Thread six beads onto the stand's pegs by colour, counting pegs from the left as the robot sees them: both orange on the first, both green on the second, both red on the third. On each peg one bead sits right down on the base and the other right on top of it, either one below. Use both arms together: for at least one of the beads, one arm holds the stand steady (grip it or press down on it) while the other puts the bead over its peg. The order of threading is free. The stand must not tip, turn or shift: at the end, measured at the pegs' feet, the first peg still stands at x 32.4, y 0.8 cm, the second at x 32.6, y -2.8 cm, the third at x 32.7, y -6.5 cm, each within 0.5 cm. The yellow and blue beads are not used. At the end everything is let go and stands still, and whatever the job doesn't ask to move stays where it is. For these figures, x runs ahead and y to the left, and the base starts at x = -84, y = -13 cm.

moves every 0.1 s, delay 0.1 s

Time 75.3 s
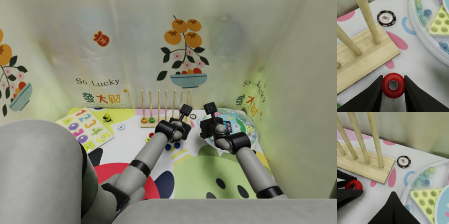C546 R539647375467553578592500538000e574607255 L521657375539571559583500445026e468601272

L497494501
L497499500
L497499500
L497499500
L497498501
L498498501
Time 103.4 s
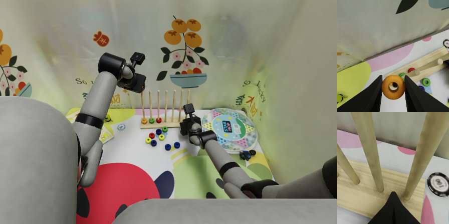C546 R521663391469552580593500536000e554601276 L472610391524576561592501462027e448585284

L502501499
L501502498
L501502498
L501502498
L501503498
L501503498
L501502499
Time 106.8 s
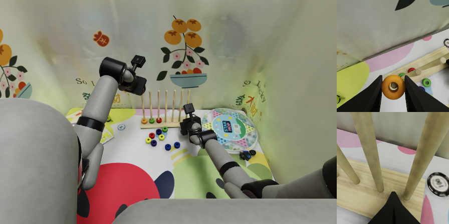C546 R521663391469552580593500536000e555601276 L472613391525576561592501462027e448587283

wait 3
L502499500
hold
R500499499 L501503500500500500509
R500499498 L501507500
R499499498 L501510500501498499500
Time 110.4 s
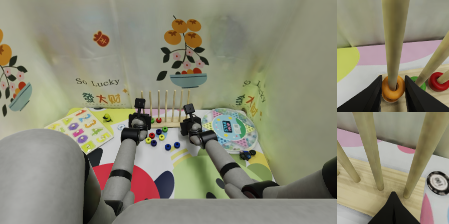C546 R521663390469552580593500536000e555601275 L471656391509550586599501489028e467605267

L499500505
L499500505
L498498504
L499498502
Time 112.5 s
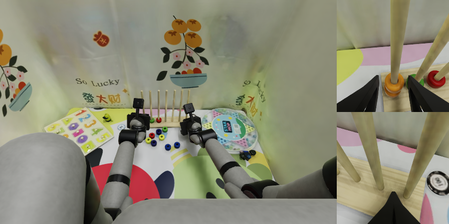C546 R521663390470554579593500536000e555601276 L471653385510553584599501487036e466607262

R499491504 L513497476483507502500
R499492504 L512496483484507503500
R499492504 L514496486484507503500
R499492504 L516494487485507503500
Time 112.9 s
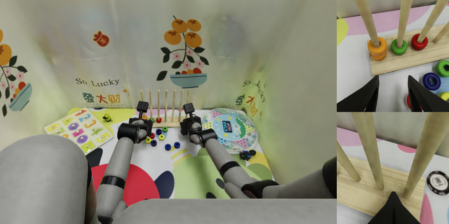C546 R521663390470554579593500536000e555601276 L476655374514573566598501479036e462606261

R499491505 L514493489486506504500
R499492504 L512495491488506503500
R499492504 L510496494491505502500
R499491504 L504500497495502501500
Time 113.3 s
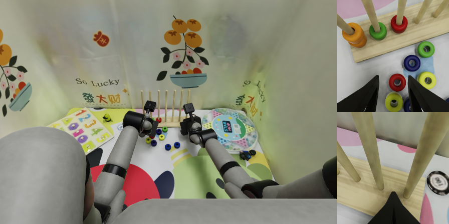C546 R521663390470554579593500536000e555601276 L481654370514584552596502471036e460604265

R499491504 L503504498497501500500
R499492504 L503506498
R499493504 L504504500499501500500
R499491505 L503503501499501500500
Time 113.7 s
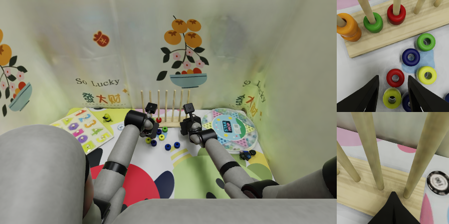C546 R521663390470554579593500536000e555601276 L481658368514586548596501470036e460603267

R499491504 L504503502499502500500
R499492504 L503499503
R499492504 L503496503
R499491504 L502495504
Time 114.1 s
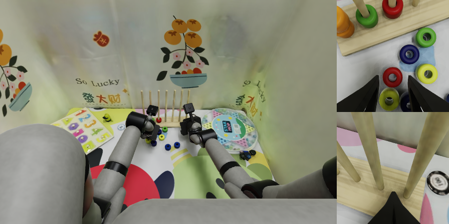C546 R521663390470554579593500536000e555601276 L481660367514587547595501469036e460603267

R499492504 L502495504
R499492504 L501495503
R499492504 L501495503
R499491504 L502494503
R499491505 L502494503
R499492504 L502495503
R499491505 L502496503
R499491504 L502495503
R499492504 L502495503
R499492504 L502495503
R499491504 L502495503
R499492504 L501501504
R499492504 L500507505
R499492504 L499511503
R499492504 L501509503
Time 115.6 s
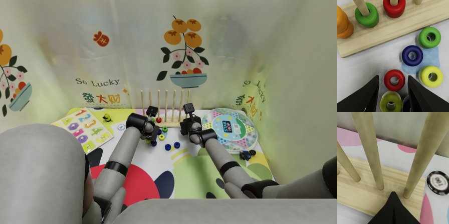C546 R521663390470554579593500536000e555601276 L481664368514587547595501469036e460603267

R499492504 L501503503
R499492504 L501499503
R499493503 L501497503501500499495
R499494503 L501497503500500499495
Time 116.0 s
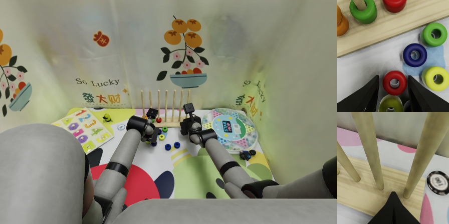C546 R521663390470554579593500536000e555601276 L481666368514587547595501469033e460603268

R499495502 L501497502500500500492
R499496502 L501497502500500500492
R499496502 L500496502500500500492
R500496502 L500496502500500500492
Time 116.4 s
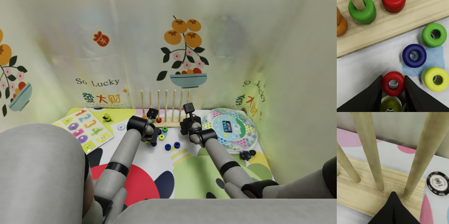C546 R521663390470554579593500536000e555601276 L481666368514587547595501469027e460603268

R500495502 L500496502501500500495
R500495502 L500496502501500500495
R499496502 L500487501500499500506
R499496502 L500477502
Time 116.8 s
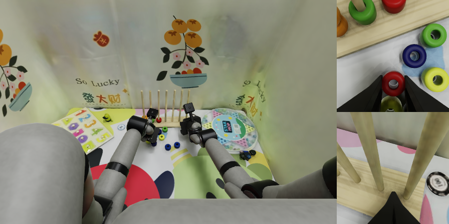C546 R521663390470554579593500536000e555601276 L481665368515587547595501469027e460603268

R500496502 L500472501
R500496502 L499474501
R499496502 L498483501
R500496502 L498492502
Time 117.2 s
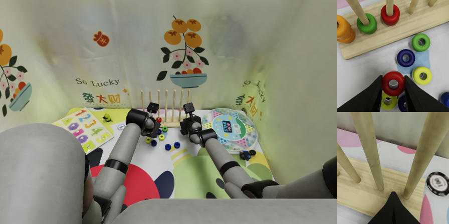C546 R521663390470554579593500536000e555601276 L482656369515587548595501468027e460602268

R500495503 L498497500
R500495503 L498498500
R500495502 L498498500
R500495502 L499497500
R500496502 L499497500
R499496502 L498498500
R500496502 L498498500
R500496502 L499498500
R500496502 L499497500
R499496502 L499497501
R500496502 L499497501
R500495502 L502485504500501500500
R500496502 L506473508501503499500
R500496502 L509462513503504499500
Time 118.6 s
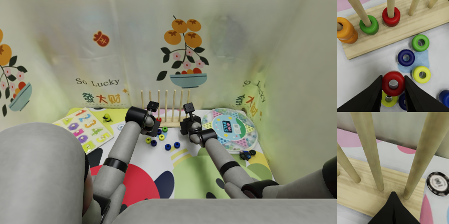C546 R521663390470554579593500536000e555601276 L482652369515587547595501468027e459601269

R499496502 L511461513503505499500
R500496502 L512462511502505499500
R500496502 L507474507501503499500
R500496502 L508473508501503499500
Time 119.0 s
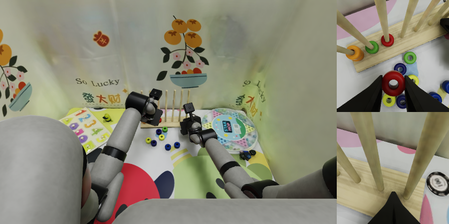C546 R521663390470554579593500536000e555601276 L486639374518585550593502463027e457598274

R500496502 L510470507501504499500
R500496502 L513461511502505499500
R499496502 L509469509502503499500
R500497502 L509471508502503499500
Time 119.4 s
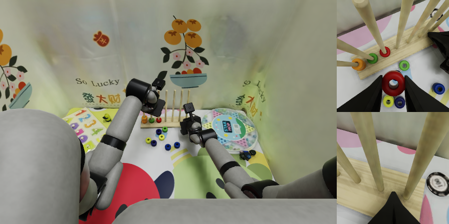C546 R521662391470553579593500536000e555601276 L489628378521583551591503459027e456594279

R500498501 L511469507501504498500e493482515
R500497501 L512461510502505498500e492478519
R500497501 L504468511502503501500
R500498501 L503474510501503501500
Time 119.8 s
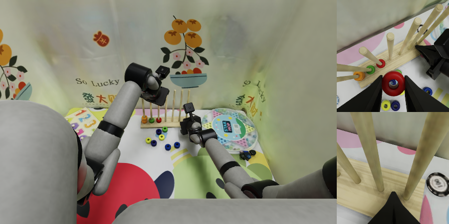C546 R521662391470553579593500536000e555601276 L493615381525581552589502454027e455588285

L507473512500504499500
R500498501 L508469514501504499500
R500497501 L505475510
R501499500 L500490510
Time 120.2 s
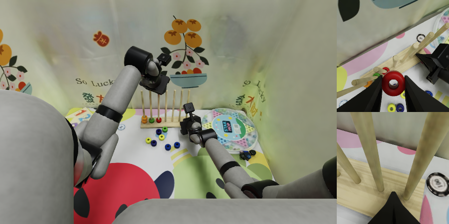C546 R521662391470553579593500536000e555601276 L494606386527581553587503451027e454581290

R501502499 L498499512
R501502498 L497499514e494482509
R501503497 L498494514e494482509
R501502498 L495493511
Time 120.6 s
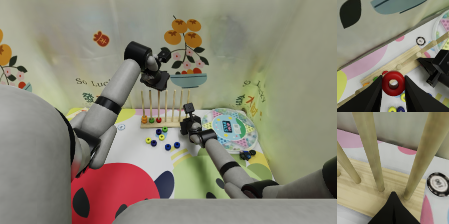C546 R521663391469553579593500536000e555601276 L495608390529582550586500449027e453577293

R501503498 L494497506
R501504497 L496501503
R502505497 L495504501
R502505497 L495505501
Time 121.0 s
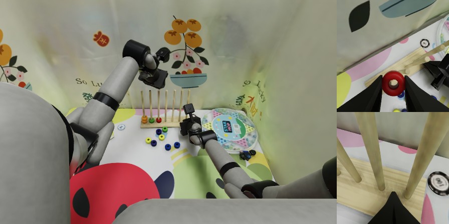C546 R521663390469552580593500536000e555601275 L492608392528581551587501450027e452575294

R502506496 L496504501
R502506496 L497503500
R502506496 Le495495500
R502505496 Le496495500
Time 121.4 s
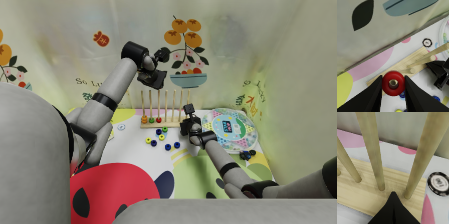C546 R521663390469551580593500536000e555601275 L492610392529581551586501449027e451575293

R503505496 L498499500
R502504496 L499495502
R502504496 L499495502
R502505497 L499495501
